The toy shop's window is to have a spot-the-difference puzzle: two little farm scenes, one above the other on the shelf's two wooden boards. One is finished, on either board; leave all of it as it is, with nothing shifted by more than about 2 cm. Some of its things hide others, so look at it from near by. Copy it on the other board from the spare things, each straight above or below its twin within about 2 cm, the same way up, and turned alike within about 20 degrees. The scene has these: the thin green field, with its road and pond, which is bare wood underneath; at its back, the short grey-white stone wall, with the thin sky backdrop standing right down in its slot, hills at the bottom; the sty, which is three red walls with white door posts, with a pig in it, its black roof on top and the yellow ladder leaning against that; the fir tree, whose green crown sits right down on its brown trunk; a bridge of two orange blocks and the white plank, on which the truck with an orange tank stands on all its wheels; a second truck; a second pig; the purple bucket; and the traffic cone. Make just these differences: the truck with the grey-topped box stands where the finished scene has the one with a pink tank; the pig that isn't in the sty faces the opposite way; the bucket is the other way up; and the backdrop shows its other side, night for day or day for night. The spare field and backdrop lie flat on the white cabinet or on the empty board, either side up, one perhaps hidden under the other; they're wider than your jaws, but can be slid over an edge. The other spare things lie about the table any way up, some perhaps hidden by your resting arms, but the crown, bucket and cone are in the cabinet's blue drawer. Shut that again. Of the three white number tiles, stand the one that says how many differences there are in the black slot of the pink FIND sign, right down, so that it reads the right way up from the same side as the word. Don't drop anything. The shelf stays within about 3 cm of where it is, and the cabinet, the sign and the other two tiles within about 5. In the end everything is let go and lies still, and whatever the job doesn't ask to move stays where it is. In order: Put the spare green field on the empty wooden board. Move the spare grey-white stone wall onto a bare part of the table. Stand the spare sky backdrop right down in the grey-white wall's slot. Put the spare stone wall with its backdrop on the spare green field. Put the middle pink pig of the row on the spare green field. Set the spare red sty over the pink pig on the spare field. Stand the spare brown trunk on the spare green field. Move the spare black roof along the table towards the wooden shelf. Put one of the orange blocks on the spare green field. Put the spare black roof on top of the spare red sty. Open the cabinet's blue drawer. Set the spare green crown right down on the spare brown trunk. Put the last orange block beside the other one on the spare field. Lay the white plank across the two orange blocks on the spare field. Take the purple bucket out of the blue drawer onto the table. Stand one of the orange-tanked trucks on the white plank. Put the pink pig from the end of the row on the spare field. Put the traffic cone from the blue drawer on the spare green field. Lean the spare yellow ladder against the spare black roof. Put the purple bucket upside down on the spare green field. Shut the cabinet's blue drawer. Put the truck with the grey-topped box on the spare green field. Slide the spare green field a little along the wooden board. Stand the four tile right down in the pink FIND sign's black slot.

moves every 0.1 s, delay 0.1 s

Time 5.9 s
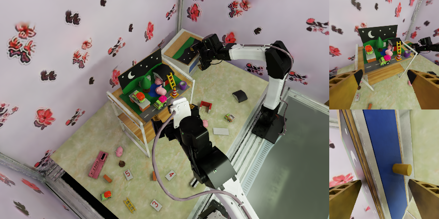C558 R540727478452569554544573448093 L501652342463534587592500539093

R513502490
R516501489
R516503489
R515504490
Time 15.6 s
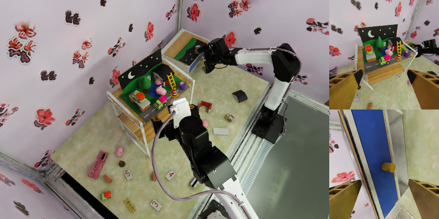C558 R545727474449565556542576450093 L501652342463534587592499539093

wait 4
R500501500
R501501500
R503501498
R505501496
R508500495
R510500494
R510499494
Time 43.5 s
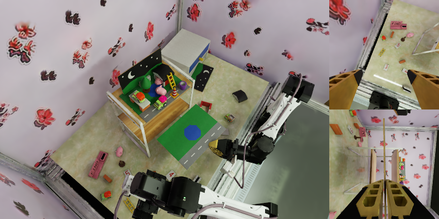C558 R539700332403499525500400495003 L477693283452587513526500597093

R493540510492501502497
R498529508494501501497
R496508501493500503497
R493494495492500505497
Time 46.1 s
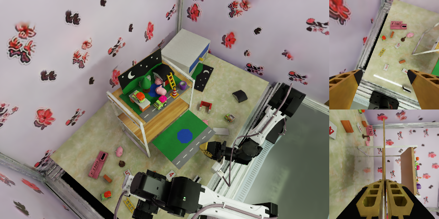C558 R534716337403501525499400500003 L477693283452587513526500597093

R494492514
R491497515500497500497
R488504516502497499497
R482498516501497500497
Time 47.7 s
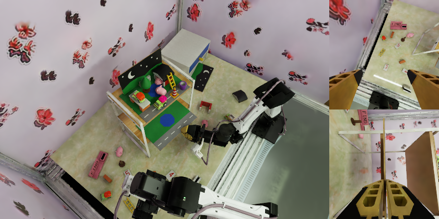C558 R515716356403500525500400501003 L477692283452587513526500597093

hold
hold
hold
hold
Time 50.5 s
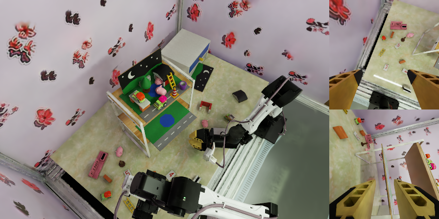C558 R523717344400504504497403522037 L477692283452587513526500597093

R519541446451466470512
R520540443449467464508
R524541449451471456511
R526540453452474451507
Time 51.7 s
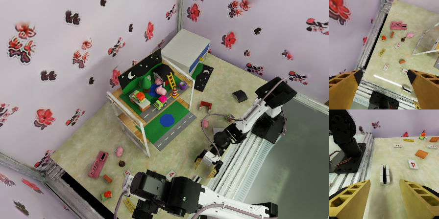C558 R538745315443542430422500563056 L477692283452587513526500597093

R503501501
R503502501
R503502501
R503502501
R502503502
R502503502
R502503502
R502502502
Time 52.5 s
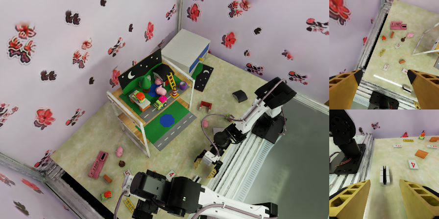C558 R538745315443542429423501563056 L477692283452587513526500597093

hold
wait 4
R496501497
R494504494
R488510487
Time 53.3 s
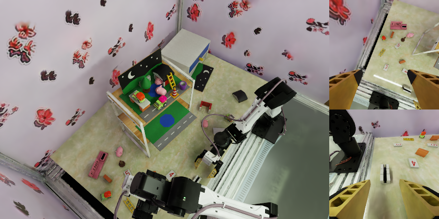C558 R538745315443542430423501563056 L477692283452587513526500597093

R482516480499499501500
R480516476
R481513477
R485507482
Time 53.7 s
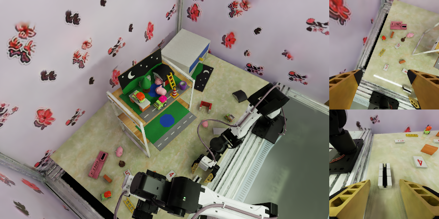C558 R535752311444544430422501563056 L477692283452587513526500597093

R487502485
R491499490
R493498493
R494498494
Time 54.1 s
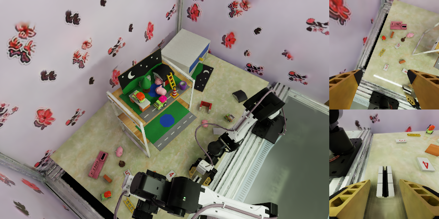C558 R533754308443543429422501563056 L477692283452587513526500597093

R495498494
R495499494
R495499494
R496499495
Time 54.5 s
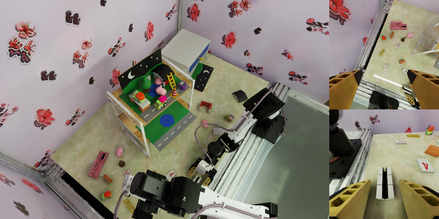C558 R532754308443542429422501563056 L477692283452587513526500597093

R498499497
hold
hold
hold
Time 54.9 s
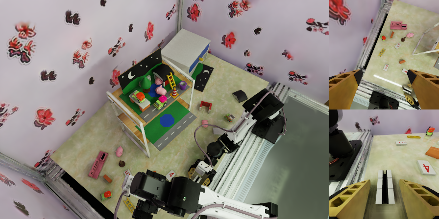C558 R532754307443541429422501563056 L477692283452587513526500597093

hold
R500500500501500499460
R500500500501500499460
R500501501501500499478
R501502501501500499491
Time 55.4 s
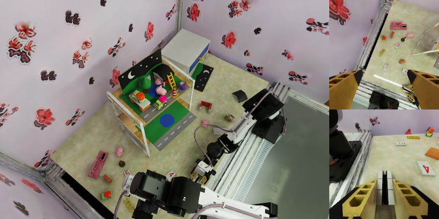C558 R531753306443541429422501563026 L477692283452587513526500597093

R501502501501500499491
R501501501501500499491
R508505508503499496490
R514508515506498493490
R514500520505498493490
R515492524505498494490
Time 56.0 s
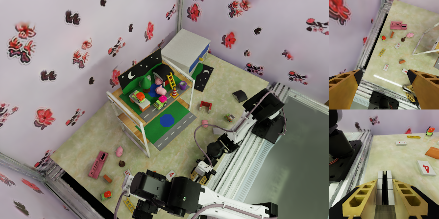C558 R532753307443543429422501563026 L477692283452587513526500597093

R511484538502498499490
R506476549499498505490
R508479561498499506490
R512483565498500505490
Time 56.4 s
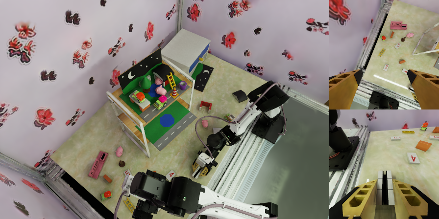C558 R534752319443547432424502565026 L477692283452587513526500597093

R509479561497501506490
R503474555496501509490
R497473540496501509490
R497478528497501508490
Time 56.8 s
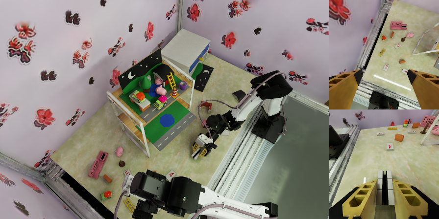C558 R534750341438547437430503571026 L477692283452587513526500597093

R499486510498498506490
R500492500498497505490
R501493498498497505490
R501492498498497505490
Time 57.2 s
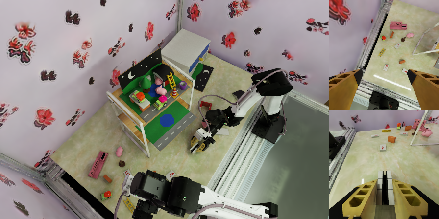C558 R532749346435546439432502573026 L477692283452587513526500597093

R501493498498497504490
R502495498499497504490
R502495498499497504490
R502495498499497504490
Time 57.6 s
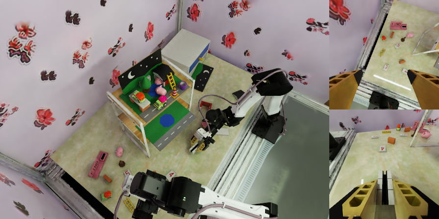C558 R532748345435545439432501573026 L477692283452587513526500597093

R503496498499497503490
R503498499
R503501501
R502501501
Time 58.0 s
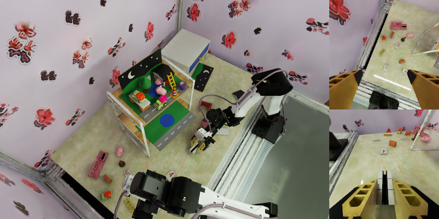C558 R532747345435542437430500571026 L477692283452587513526500597093

R501501502
R500501502
R500501502
hold
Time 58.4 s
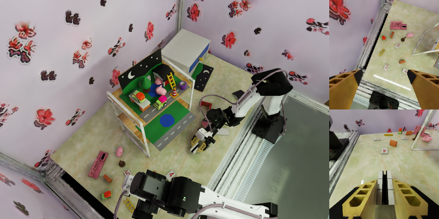C558 R533747345435542436430500571026 L477692283452587513526500597093

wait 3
R498500500499501501490
R496499499497501503490
R496506500497501503490
R498514500
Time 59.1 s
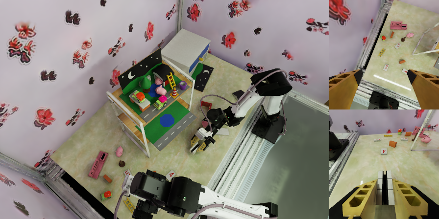C558 R532747345435540436430499571026 L477692283452587513526500597093

R500515501498501500490
R500512500498501499490
R499506500
R499504500
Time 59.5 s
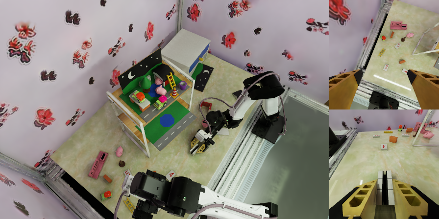C558 R533753345435541436430499571026 L477692283452587513526500597093

R499503500
R499501500499500499490
R500501499
hold
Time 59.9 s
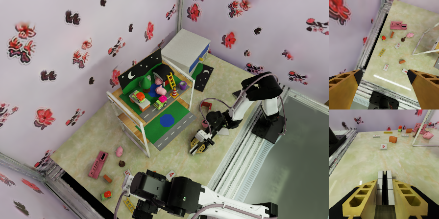C558 R532753345434540436430499571026 L477692283452587513526500597093

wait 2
R500501499499500499520
R500501499500500499520
R500501500500500499515
hold
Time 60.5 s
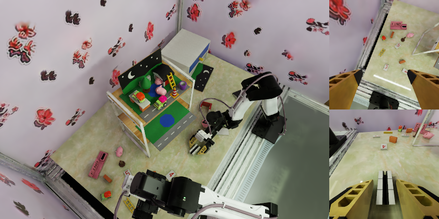C558 R533753345434540436430500571044 L477692283452587513526500597093

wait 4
R504499503501500498500
R508497507502499497500
R513491511502499498500
R517483514502498499500
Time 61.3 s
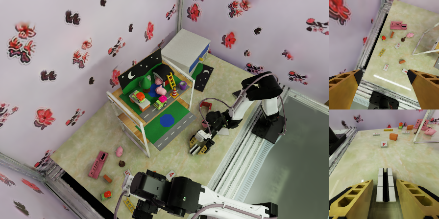C558 R534754346436542436430502572045 L477692283452587513526500597093

R522479515502497500500
R526481515502496499500
R531481520501495498500
R535479523501494497500
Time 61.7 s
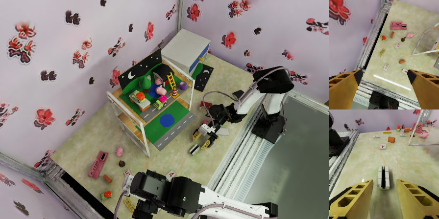C558 R538747352436542436430502572045 L477692283452587513526500597093

R538472531502495499500
R540467535503495501500
R536464544509498506489
R530464550515501510489
